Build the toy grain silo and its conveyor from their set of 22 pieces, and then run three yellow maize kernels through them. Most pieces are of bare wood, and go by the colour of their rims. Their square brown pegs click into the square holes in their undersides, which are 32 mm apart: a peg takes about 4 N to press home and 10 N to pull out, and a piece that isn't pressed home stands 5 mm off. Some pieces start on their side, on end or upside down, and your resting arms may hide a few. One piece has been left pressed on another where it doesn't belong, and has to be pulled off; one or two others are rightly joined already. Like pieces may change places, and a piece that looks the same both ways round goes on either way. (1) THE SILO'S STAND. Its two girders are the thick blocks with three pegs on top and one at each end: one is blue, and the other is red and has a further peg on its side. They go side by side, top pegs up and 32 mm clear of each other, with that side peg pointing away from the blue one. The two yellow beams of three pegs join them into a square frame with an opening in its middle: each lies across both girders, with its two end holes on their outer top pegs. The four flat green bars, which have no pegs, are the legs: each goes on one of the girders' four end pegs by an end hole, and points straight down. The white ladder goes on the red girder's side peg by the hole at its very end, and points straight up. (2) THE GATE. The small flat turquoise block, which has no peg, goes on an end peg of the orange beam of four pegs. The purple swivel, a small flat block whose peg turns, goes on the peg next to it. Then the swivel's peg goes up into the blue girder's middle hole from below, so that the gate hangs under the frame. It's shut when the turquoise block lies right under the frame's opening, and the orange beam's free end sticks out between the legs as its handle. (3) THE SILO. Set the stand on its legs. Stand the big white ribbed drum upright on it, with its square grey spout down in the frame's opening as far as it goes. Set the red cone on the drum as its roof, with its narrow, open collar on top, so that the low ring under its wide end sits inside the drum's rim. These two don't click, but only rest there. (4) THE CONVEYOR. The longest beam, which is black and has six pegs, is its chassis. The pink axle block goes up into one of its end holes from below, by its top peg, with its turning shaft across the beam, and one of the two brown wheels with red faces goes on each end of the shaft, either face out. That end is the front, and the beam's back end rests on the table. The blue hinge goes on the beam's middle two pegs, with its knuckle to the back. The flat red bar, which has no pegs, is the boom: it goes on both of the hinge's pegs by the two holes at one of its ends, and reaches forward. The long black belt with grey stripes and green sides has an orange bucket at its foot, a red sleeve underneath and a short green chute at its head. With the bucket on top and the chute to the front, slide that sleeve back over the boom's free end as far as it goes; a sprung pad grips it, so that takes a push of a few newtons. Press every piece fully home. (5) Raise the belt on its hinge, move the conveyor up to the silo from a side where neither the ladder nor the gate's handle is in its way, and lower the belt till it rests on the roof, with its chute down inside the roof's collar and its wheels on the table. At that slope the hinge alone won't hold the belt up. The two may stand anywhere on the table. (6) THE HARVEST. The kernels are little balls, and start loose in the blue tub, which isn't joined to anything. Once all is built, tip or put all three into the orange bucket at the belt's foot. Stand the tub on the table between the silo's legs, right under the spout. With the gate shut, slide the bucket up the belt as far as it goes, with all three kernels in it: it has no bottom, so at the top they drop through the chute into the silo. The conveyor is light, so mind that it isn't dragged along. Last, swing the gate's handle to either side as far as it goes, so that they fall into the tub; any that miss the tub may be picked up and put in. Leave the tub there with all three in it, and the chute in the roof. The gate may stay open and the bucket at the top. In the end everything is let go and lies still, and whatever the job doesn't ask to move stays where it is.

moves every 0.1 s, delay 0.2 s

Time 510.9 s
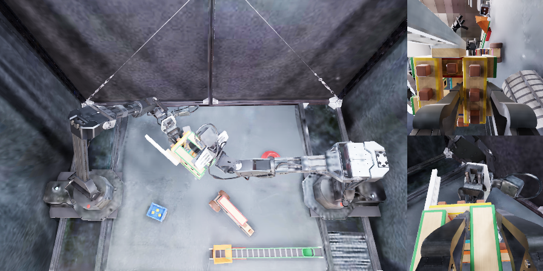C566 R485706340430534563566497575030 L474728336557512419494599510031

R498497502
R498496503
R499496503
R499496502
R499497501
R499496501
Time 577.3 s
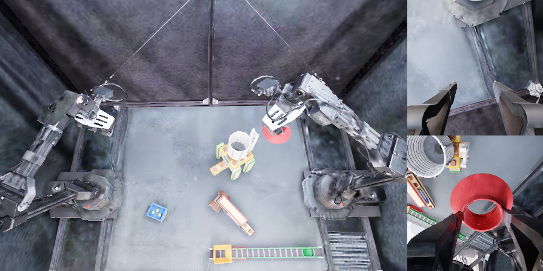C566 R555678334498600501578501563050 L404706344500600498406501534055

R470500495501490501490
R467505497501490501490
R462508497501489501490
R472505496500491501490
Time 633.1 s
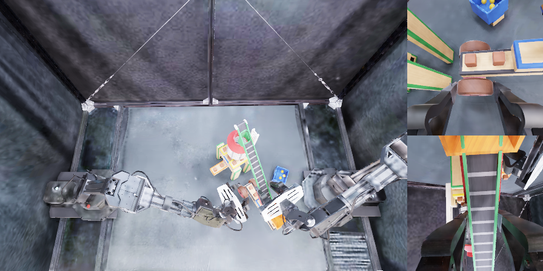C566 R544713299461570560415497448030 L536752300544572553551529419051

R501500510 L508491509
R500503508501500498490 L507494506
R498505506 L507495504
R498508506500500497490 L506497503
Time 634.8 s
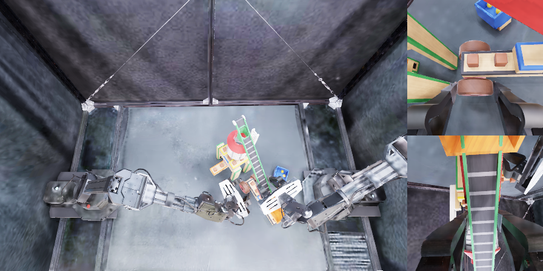C566 R544715303463571560415500448030 L538753304545571554551530419051

L501498498
L501498498
L500498498
L500498499
L501498499
L501498499
L501498499
L501498499
hold
L501499498
hold
R500499498497500500490
R500499497495500499490
R500499497496501499490
R499499496
R500502495 L499502500
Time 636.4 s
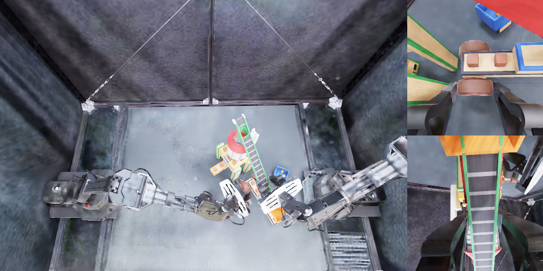C566 R544715304464572559415499448030 L538752304545571554551530419051

R500505495 L499504501
R500507496 L499506500
R500509496 L499508501
R500510496 L499510500
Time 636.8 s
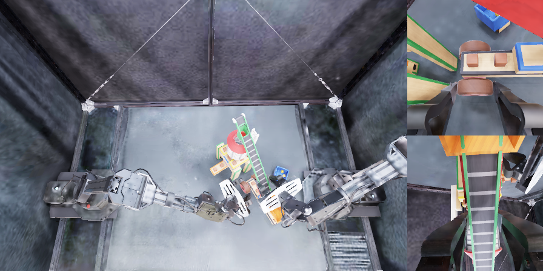C566 R544715304464573558414499448030 L538752304545571554551529419051

R501510497 L498512500
R501510497 L497514502
R501510498 L497516501
R501510497 L496518501
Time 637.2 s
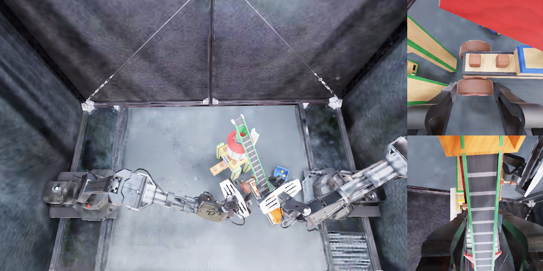C566 R544716303464573558414499448030 L539752304546570554552528419051

R501510496 L496520501501500503490
R501510495 L496518501501500503490
R502509494 L496516502500500503490
R502507494 L495514502500500503490
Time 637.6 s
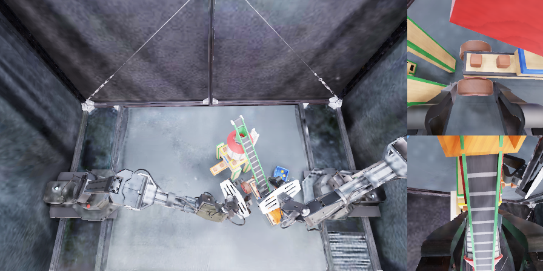C566 R544718303464573558414498449030 L539753304547570554552528419051

R502506495 L496513501
R502506495 L495513502501500503490
R502505495 L495513502500499503490
R502505495 L496512501
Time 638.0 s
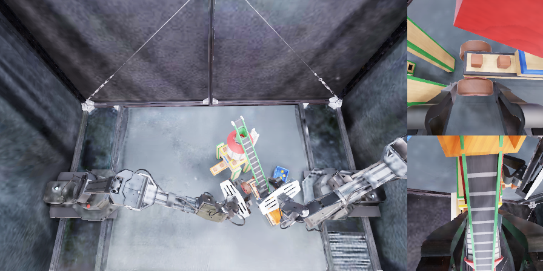C566 R545719303464573558414498449030 L539753304547570554551528419051

R502505495 L496509501
R501504495 L497505503
R502503497 L498503503
R502502498 L498503503
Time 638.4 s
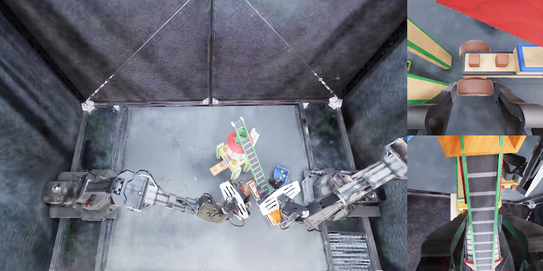C566 R545720303464573558414498449030 L539756303546571553551528419051

R502502498 L499502503
R501501498 L499501503
R501501499 L499502503
L499501503
L499500503
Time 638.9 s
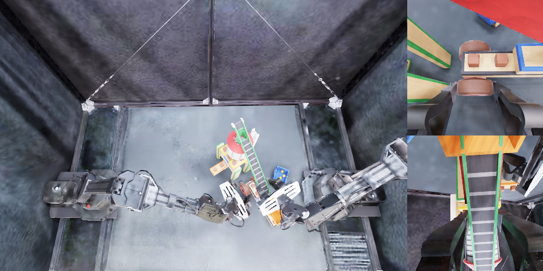C566 R545720302464573558414499448030 L538756303545571553551528419051

L499501502
L499501503
L499501503
L499501503
L499501503
L499501503
L499500502
hold
L500500502
hold
L499500502
R499500499499500500526 L500500502
R499500500500500500526
R498498499500500501522
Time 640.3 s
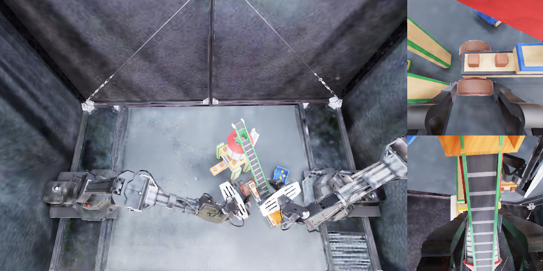C566 R545720302464573558414499448031 L538756303545571553551529419051

R496495499499500502505
R503483490
R510470479
R523463481493501500500
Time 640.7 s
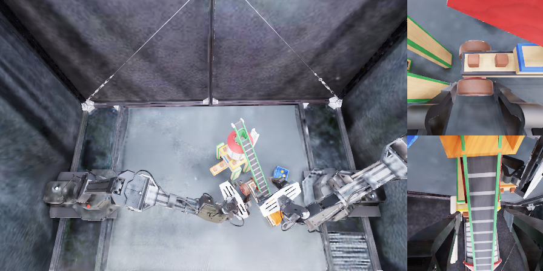C566 R545720301464574557414498448054 L538757303545571554551529419051

R532461489487503499500
R535466502483506498500
R535473507482507497500
R526482507486506497500
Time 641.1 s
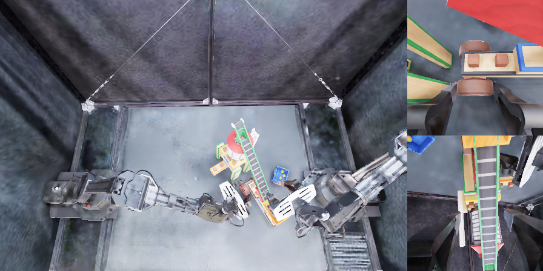C566 R554709296465579550414494450054 L538757303545571554551529419051

R518485511484506497500
R514485514481506497500
R509486520478509498500
R505488522478510498500
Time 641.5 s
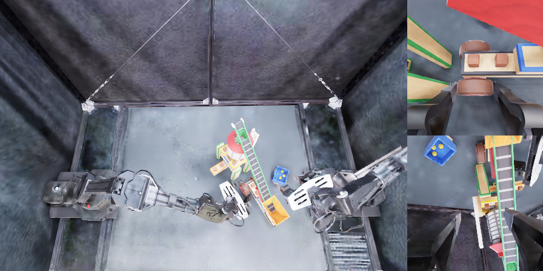C566 R564702299472589536411490456054 L538757303545571554551529419051

R500491523477510498500
R496493523477509498500
R493496524477509498500
R491498524476509498500
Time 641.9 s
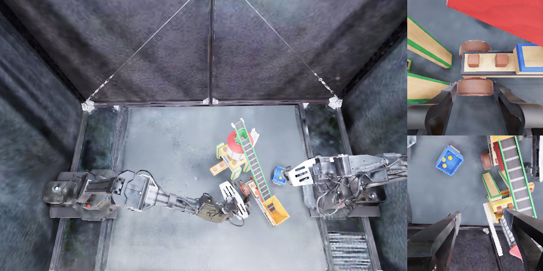C566 R566699308479597514407484467054 L538757303545571554551529419051

R490498525476509498500
R490498526476509498500
R490498526477508498500
R491498526477508497500
